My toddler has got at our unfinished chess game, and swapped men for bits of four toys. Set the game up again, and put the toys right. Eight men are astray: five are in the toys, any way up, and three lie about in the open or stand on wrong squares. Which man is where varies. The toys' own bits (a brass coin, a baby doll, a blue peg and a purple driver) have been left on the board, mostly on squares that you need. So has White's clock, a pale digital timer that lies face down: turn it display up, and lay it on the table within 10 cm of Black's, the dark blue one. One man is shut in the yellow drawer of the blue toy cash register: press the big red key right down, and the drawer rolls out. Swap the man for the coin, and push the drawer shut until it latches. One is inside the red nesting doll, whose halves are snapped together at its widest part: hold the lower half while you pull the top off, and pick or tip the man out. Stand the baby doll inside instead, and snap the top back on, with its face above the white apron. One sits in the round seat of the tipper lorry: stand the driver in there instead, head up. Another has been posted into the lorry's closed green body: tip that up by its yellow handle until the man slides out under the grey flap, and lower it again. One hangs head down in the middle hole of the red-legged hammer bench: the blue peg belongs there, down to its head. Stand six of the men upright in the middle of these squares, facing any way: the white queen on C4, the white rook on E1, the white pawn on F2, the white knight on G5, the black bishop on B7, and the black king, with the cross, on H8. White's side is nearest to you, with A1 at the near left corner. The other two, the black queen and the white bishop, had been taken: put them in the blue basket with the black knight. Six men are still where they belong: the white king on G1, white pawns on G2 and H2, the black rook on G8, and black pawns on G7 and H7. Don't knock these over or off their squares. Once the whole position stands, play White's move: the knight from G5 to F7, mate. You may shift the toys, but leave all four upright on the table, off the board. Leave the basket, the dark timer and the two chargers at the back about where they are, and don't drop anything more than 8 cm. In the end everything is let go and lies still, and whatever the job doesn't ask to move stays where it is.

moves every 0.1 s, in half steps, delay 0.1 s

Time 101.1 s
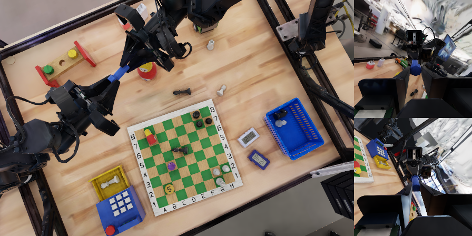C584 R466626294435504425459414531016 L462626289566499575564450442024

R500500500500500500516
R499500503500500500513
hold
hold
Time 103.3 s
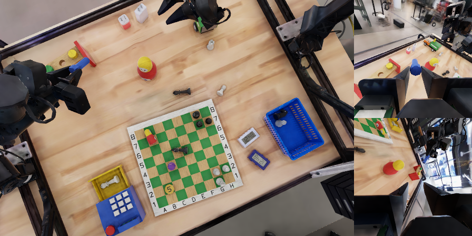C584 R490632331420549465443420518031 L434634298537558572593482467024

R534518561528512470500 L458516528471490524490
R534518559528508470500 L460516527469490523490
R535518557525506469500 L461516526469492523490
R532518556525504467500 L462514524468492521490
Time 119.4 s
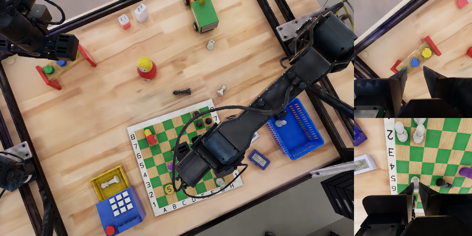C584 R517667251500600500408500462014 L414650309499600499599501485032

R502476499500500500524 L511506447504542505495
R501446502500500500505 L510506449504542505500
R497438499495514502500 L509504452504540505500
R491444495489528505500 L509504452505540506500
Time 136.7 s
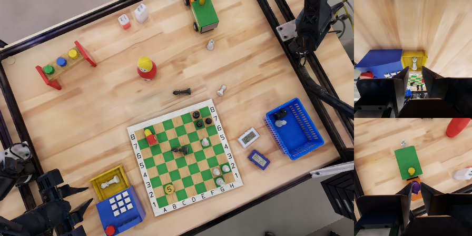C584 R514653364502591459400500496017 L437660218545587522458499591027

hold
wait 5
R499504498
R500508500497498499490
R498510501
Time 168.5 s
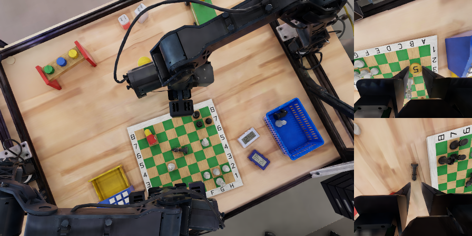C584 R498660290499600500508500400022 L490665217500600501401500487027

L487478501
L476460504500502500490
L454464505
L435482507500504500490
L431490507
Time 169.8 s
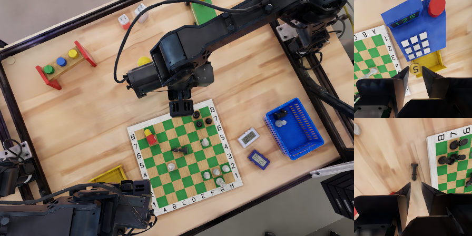C584 R498660290499600500508500400022 L455658221500600501400500493027

L472516502500502500490
L475516503
L481512502
L485508500
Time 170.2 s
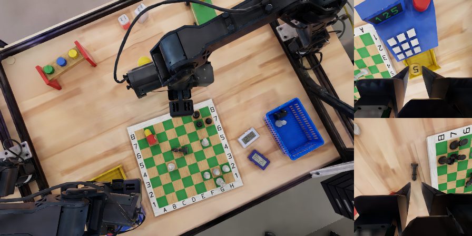C584 R498660290499600500508500400022 L450661222500600501400500494027

L489506500
L490506502500502500490
L491508500
L491506500
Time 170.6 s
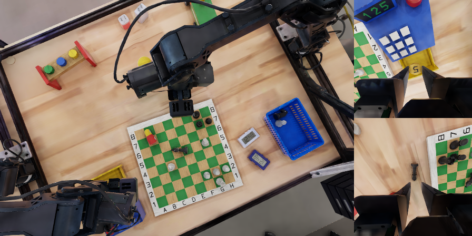C584 R498660290499600500508500400022 L448662222500600501400501495027

L492506501
L494504501
L496502500
hold
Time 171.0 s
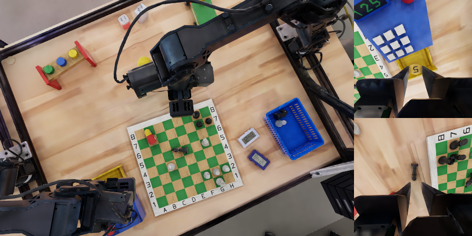C584 R498660290499600500508500400022 L447663222501600501400501495027

hold
hold
L500516500
L500530500
L500532500
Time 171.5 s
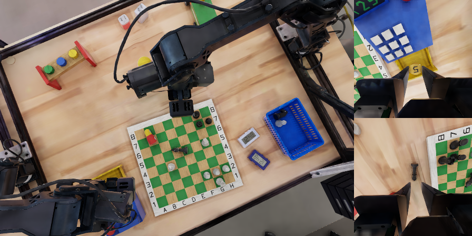C584 R498660290499600500508500400022 L447666222501600501400501495027

L500524500
L500518500
L500516500
L500514500
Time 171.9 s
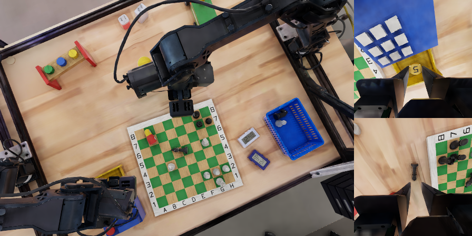C584 R498660290499600500508500400022 L447670222501600501400501495027

L500512500
L500510500
L500510500
L500512500
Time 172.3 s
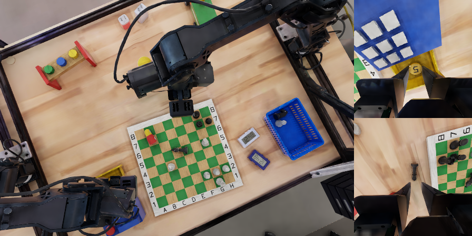C584 R498660290499600500508500400022 L447672222501600501400501495027

L502508499
hold
hold
hold
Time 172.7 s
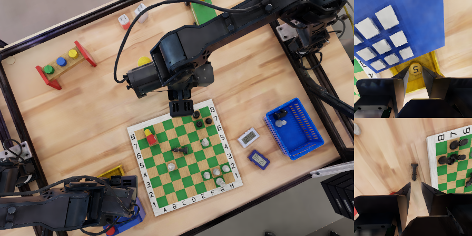C584 R498660290499600500508500400022 L447673222501600501400501495027

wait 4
R496530500502502499514 L500500500500502500514
R492556497500502500514 L500500500500502500511
R495554498500502500509 L500500500500500500508
R497544499 L500490500
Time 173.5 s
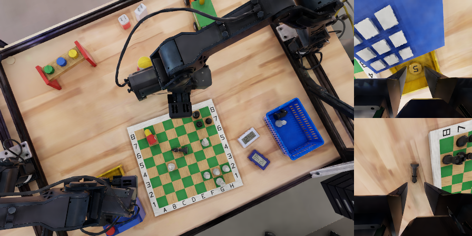C584 R497668290499600500508500400035 L447673222501600501400501496037

R498538501 L498482501
R501538502 L500478500
R500530500 L500484500
R500514500 L502482499
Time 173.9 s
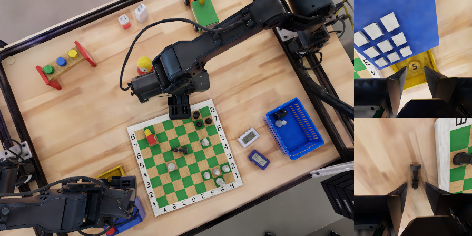C584 R497675290499600500507500400036 L447670222501600501400501496037

R500504500 L500482500
L501482502
L501488502
L503488501
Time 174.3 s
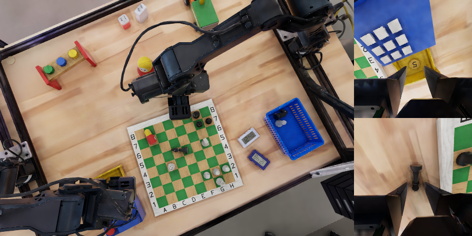C584 R497675290499600500507500400036 L447667222501600501400501495037

L500488500
L500488500
L500488500
L500492500
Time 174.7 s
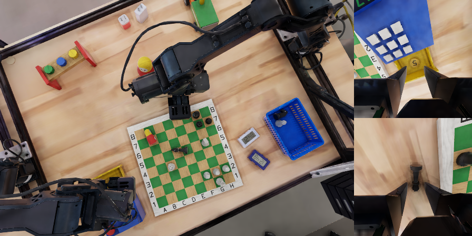C584 R497675290499600500507500400036 L447665222501600501400501495037

L502496499
hold
hold
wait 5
R498500501500500500470
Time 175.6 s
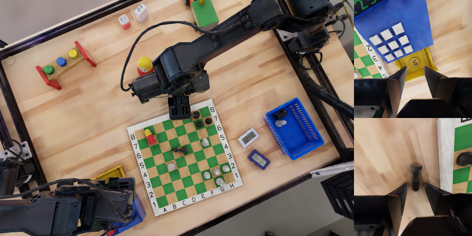C584 R497675290499600500507500400036 L447664222501600501400501495037

R499500498500500500470
R500500500500500500481
R500500500500500500492
R500500500500500500492
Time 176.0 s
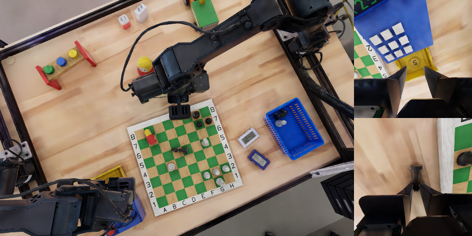C584 R497675290499600500507500400014 L447664222501600501400501495037

R499500498500500500492
R500488500
R500474500
R500462500
R502458499
R501474502
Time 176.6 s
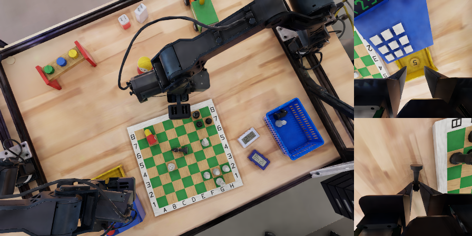C584 R496669290499600500507500400014 L447664222501600501400501495037

R500490500
R502502499
hold
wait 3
R515480495500498500490 L494496511489492500463
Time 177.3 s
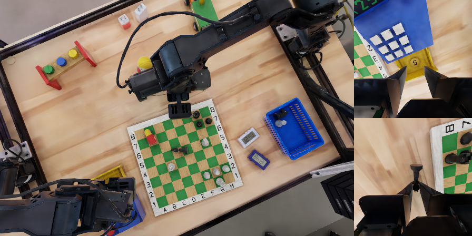C584 R497668290499600500507500400014 L447664222501600501400501495037

R527458488 L488490523478482501463
R546464479500492500490 L487490524478480499476
R561478475499490498490 L488490517482484499500
R566486472500488500490 L491492515484486498500
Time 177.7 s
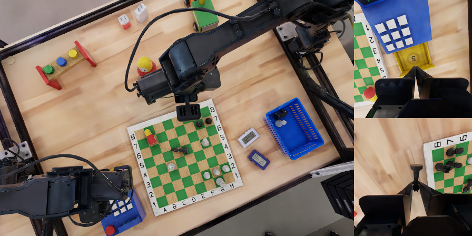C584 R505662286500600500512500401014 L445662226502599488401500483000

R566486470500488500490 L491492515483486497500
R567490469500486500490 L490494516483486497500
R567490469500486500490 L491494515485486496500
R542494481500492500490 L495496509490492498500
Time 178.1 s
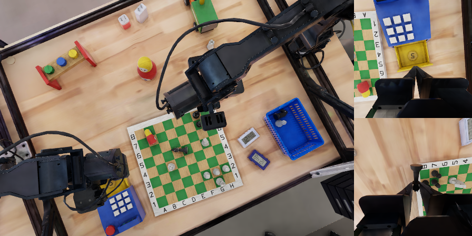C584 R518659280500600500521500402014 L444660229506597477404500473000

R542494481500490500490 L493496510490490498500
R555494477500486500490 L494496511488488497500
R567492469500484500490 L491496515485484496500
R544494480500490500490 L493498510492490497500
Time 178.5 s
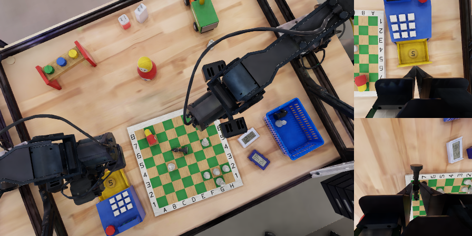C584 R529658276500600500530500405014 L443660231511595470406499465000

R542494481498488501490 L494504507491492495500
R555494475500484500490 L496510506488490492500
R569494469499480498490 L496512511483488492500
R544496480499488498490 L495508504489492496500
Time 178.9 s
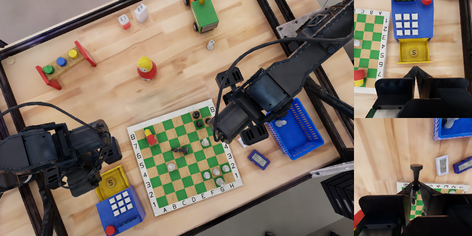C584 R539656271499600500540500408014 L442661233517592464409500458000

R543496483500488500490
R555494475500482500490
R568494471500476500490
R543496483500486500490
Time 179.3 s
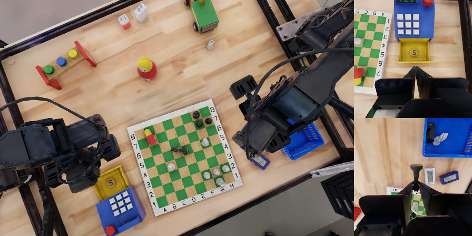C584 R549655266499600500551500414014 L442661233518591462410500457000

R545498482500486500490
R555496475500480500490
R570494470500476500490
R544496480500486500490
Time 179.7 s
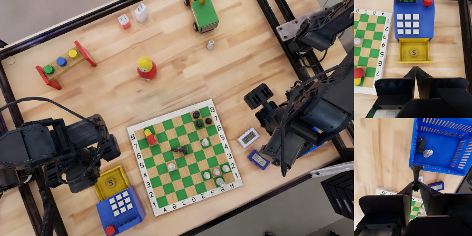C584 R560655261499600499562500421014 L442661233518591462410500457000

R545498482500484500490
R553498476500480500490
R563498474499478498490
R546498479499484498490
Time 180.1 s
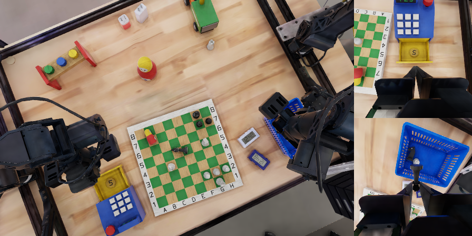C584 R570654257499600500571500429014 L442661233518591462410500457000

R535504484500488500490
R529510487500490500490
R526510488500492500490
R520510491500494500490
